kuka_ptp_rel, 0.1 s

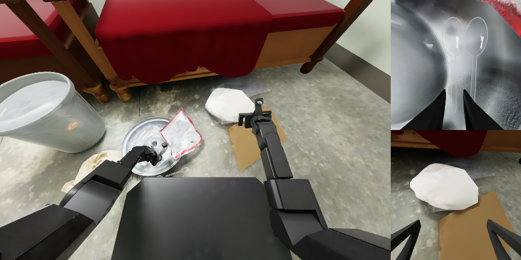R joints -5 8 1 -86 0 1 34, 603 -264 295, 84 -7 -54, 1 -99 14, 99. L joints 16 -17 -25 37 -5 -34 -26, 451 254 26, 14 -16 -98, -73 -68 1, 25. Torso joints 300. Base. Camera 218 25 815, 49 -1 -87, 0 -100 1

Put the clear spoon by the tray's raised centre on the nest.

L: PTP_REL {A1 0.04, A2 0.04, A3 -0.05, A4 -0.30, A5 -0.02, A6 0.10, A7 0.39}
L: GRIP(24.6)
